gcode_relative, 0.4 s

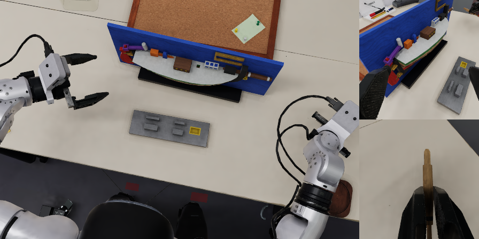R 379 -375 72, 62 -42 -66, -52 -85 6, 10. L 338 171 203, 52 -80 -31, -84 -54 -1, 81. Camera 82 -54 940, 26 5 -96, 20 -98 0

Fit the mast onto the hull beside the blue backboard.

T1 G91 G1 X5.0 Y52.4 Z59.7 A-14.7 B4.9 C25.9 S0.0
T2 G91 G1 X55.9 Y-31.4 Z27.9 A6.3 B4.1 C3.2 S81.7
